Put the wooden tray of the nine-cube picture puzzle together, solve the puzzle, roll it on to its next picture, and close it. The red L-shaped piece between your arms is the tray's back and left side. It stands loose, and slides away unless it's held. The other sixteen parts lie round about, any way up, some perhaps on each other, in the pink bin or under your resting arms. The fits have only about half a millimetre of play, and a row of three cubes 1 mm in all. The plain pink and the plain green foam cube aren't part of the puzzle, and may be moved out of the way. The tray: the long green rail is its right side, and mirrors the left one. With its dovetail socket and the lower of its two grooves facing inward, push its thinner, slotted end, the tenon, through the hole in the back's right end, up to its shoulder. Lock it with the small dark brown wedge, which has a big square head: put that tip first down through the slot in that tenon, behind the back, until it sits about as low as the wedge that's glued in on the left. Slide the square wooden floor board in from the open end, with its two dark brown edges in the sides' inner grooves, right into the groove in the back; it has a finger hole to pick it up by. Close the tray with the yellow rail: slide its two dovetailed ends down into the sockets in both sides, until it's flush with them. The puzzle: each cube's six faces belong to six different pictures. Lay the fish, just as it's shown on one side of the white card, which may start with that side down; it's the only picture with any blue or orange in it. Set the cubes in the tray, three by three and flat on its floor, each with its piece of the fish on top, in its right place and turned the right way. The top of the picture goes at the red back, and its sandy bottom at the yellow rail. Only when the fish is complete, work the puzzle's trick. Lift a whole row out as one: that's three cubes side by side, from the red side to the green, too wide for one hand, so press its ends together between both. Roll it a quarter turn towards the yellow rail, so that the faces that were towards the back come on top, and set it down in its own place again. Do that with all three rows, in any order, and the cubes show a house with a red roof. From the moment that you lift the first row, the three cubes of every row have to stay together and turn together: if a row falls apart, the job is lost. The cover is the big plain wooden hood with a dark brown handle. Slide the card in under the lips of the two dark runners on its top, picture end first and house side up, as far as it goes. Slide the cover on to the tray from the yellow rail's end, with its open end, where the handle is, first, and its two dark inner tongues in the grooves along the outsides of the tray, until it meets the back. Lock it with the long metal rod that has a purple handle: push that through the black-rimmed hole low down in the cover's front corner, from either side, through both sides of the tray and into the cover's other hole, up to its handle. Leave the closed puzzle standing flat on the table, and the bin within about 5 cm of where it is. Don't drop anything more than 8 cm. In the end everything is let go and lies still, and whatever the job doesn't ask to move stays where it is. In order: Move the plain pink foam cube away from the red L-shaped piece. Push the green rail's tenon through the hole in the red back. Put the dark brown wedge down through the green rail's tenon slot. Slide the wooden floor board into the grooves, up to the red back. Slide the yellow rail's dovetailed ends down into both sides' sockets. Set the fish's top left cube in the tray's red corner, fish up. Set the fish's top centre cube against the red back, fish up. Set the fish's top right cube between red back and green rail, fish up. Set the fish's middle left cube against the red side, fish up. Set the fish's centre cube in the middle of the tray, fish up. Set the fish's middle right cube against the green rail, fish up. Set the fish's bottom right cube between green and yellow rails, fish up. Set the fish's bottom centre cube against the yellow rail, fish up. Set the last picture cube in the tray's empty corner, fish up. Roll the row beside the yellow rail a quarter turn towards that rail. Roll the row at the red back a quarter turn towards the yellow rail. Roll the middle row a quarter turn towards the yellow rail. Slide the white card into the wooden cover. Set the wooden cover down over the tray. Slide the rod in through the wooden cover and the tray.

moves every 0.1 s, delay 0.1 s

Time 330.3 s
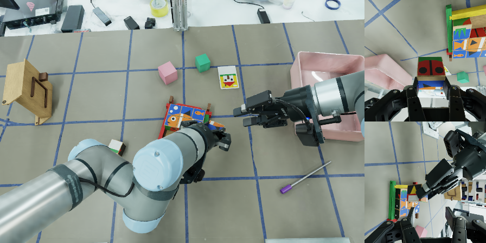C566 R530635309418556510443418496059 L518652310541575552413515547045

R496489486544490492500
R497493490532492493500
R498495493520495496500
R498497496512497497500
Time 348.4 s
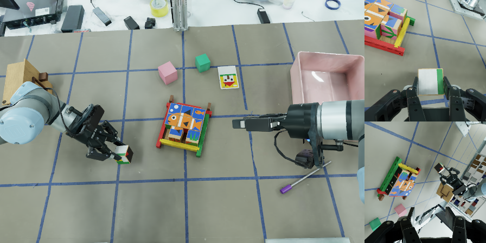C566 R529633306421556524439432460059 L446679299570563466498454411045

L548463481423459487490
L544459490418460489490
L539457500415463490490
L533457510413466492490
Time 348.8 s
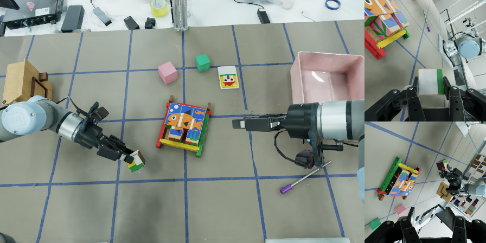C566 R529633306421556524439432460059 L457670294588530463514410459045

L527460519413469493490
L521465526414473493490
L516471531418476494490
L511478533424480494490
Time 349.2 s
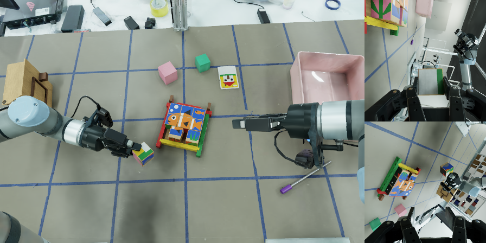C566 R529633306421556524439432460059 L464661298597501476509406532045

L507484533431483494490
L504489530441487495490
L502494525452490495490
L501497519465493497490
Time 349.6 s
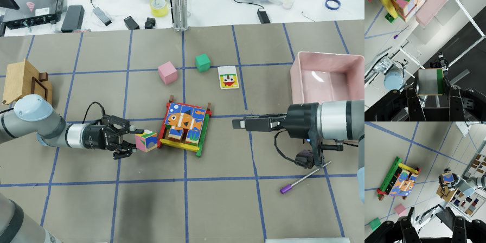C566 R529633306421556524439432460059 L466656306599487494497440580045

L500499512477496498490
L500500507487497499490
L500501504493499499490
L500501502497499499490
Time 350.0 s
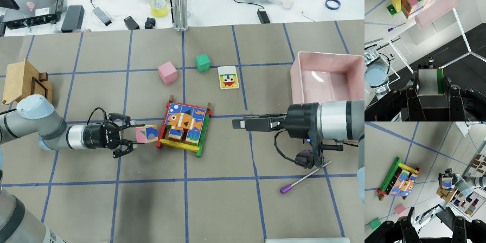C566 R529633306421556524439432460059 L466656309599485498494452588045

hold
hold
hold
hold
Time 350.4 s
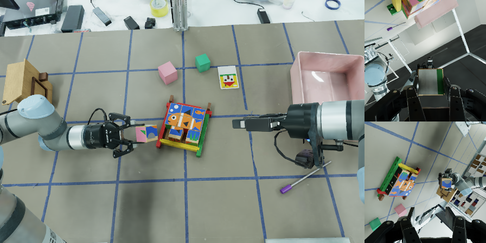C566 R529633306421556524439432460059 L466656309599485499494453588045

hold
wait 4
R499501500
R496503502
R491506504499500499500
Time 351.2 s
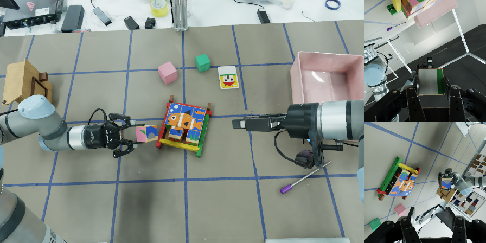C566 R529633306421556524439432460059 L466656309599485499494453588045

R484509506499499498500
R477512508498499497500
R470515510498498496500
R462517511499499496500
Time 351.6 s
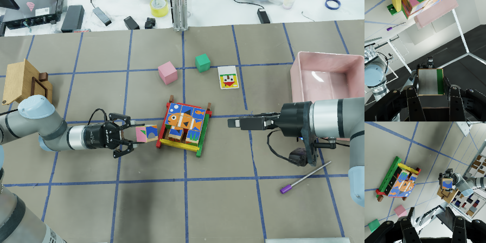C566 R525635308422558523438432460059 L466656309599485499494453588045

R455519511499499496500
R447519509500499496500
R441519506
R436517503
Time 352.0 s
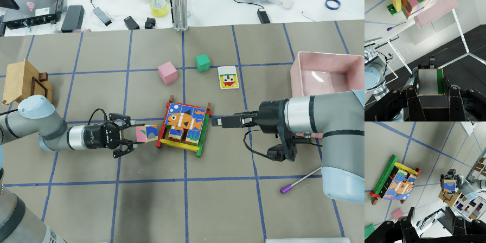C566 R512640310424561522436435460059 L466656309599485499494453588045

R433516499501501500500
R432514495501501502500
R432512490501502503500
R435510486501502504500
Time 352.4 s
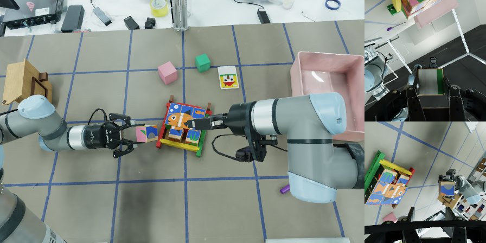C566 R496643310424560523436434460059 L466656309599485499494453588045

R440508484501501505500
R448506483501501505500
R457504484501501504500
R469502487501501503500
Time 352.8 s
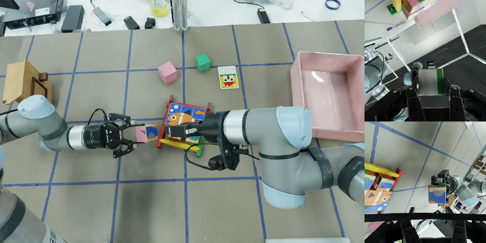C566 R483645306422557524438432460059 L466656309599485499494453588045

R480501491
R488501495
R494501497
R497501498
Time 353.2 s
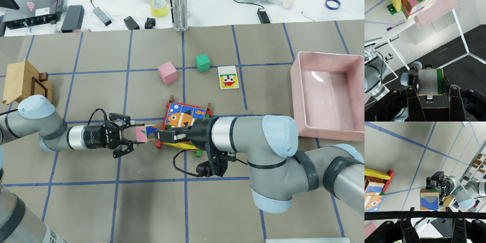C566 R480645305421556525439432460059 L466656309599485499494453588045

hold
hold
hold
hold
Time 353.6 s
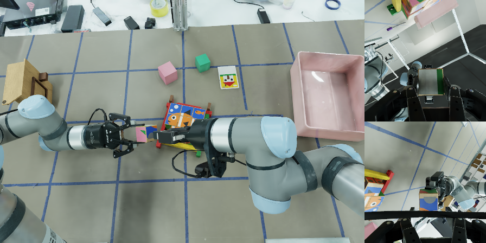C566 R479645305421556525439432460059 L466656309599485499494453588045

R491506504
R475519509
R466525512
R470522510
R478516507
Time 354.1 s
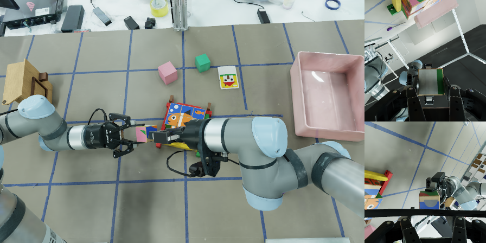C566 R474649306421556525439432460059 L466656309599485499494453588045

R487509504
R493504503
R497501502
hold
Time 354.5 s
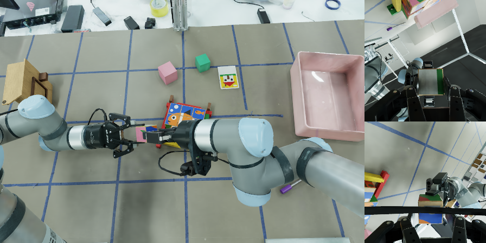C566 R471652307421556525439432460059 L466656309599485499494453588045

hold
hold
hold
R501499500500500500460
R501499500500500500460
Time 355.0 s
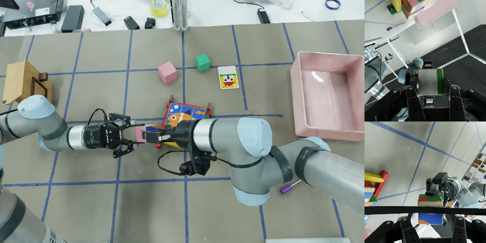C566 R470652307421556525439432460059 L466656309599485499494453588045

R501499500500500500460
hold
R500500500500500500460
R500500500500500500460
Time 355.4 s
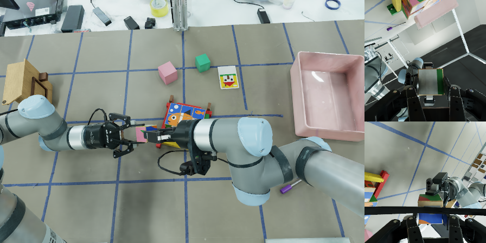C566 R471652307421556525439432460045 L466656309599485499494453588045

R500500500500500500460
hold
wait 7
L500500500500500501514
L500500500500500501514
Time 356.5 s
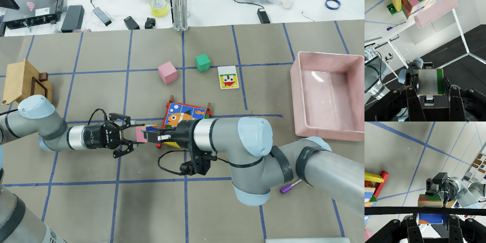C566 R471652307421556525439432460045 L466656309599485499494453588045

L500500500500500501514
L500500500500500500514
L500500500500500500514
hold
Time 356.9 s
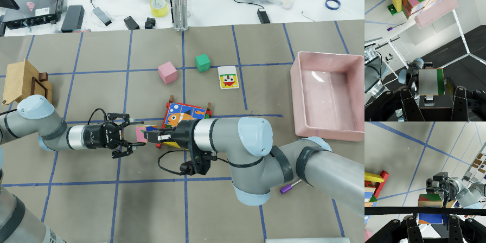C566 R471652307421556525439432460045 L466656309599485499494453588059

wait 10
L485502501
L456506501
L441509501
L448508500
L463506499
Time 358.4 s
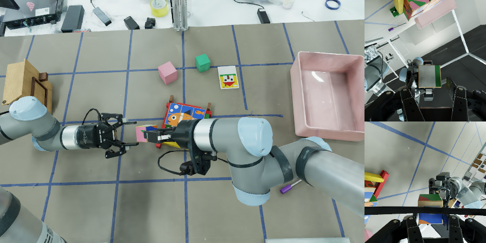C566 R471652307421556525439432460045 L456657309599485499494453588059

L478504499
L489502499
L495501500
L498501500
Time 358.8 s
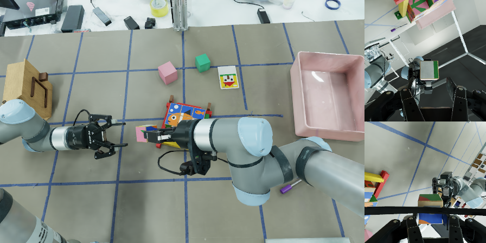C566 R471652307421556525439432460045 L451658309599485499494453588059

hold
hold
hold
L499498500500500500460
L499496500500500500460
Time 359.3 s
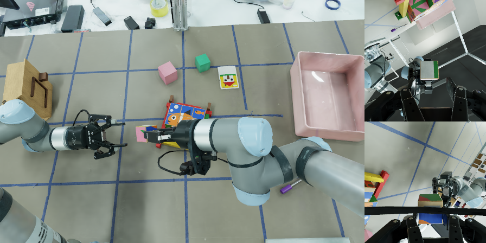C566 R471652307421556525439432460045 L451658309599485499494453588059

L499496500500500500460
L500496500
L500497500500500500460
L500498500500500500470
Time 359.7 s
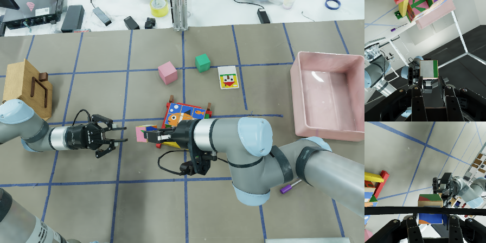C566 R471652307421556525439432460045 L451658309599485499494453588019

L500498500500500500481
L500498500500500500481
L500499500500500500490
hold
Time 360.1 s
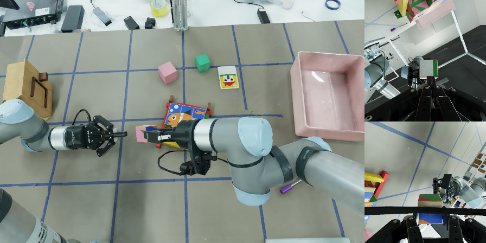C566 R471652307421556525439432460045 L451658309599485499494453588001

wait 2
L500500500502501500500
L500502500507502501500
L501505501516505502500
L501509502526508503500
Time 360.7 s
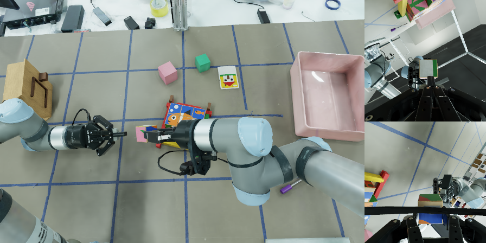C566 R471652307421556525439432460045 L451658309599485497495450587001

L501514503537512503500
L501519505546516502500
L501524507554519501500
L500529510560523500500
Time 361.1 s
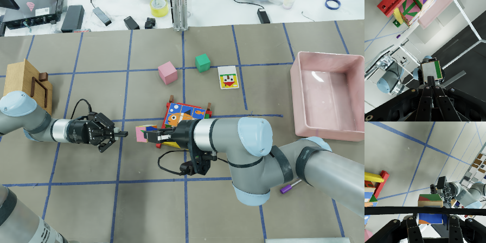C566 R471652307421556525439432460045 L451662310598492481506422562001

L499534513565526498500
L498538517567529496500
L497540521567531494500
L496542525566533492500
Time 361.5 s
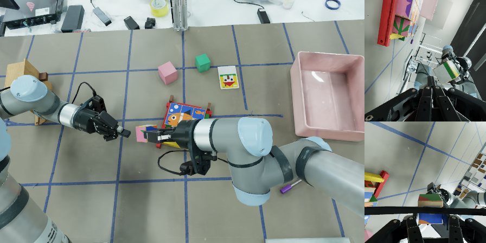C566 R471652307421556525439432460045 L451669313592505461512402517001

L496541528562534490500
L496540529558533490500
L497536530551532490500
L497532528544529490500
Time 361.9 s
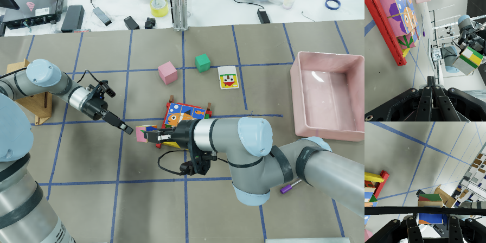C566 R471652307421556525439432460045 L450680321578525443500409459001

L498526525535524492500
L499519519525518494500
L499513512516512496500
L500508507509507498500
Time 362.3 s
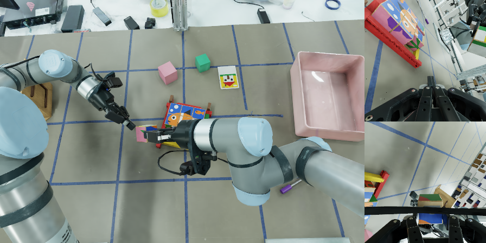C566 R471652307421556525439432460045 L449684325570535438487421441001

L500504504505504499500
L500502502502502499500
hold
hold
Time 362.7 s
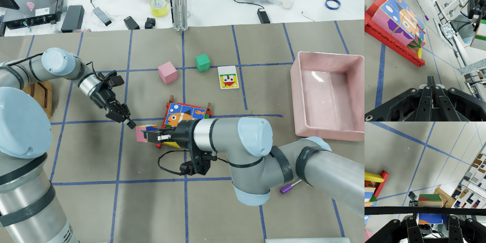C566 R471652307421556525439432460045 L449685326569537437484423438001

hold
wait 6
R501487508
R502475515
R502463522
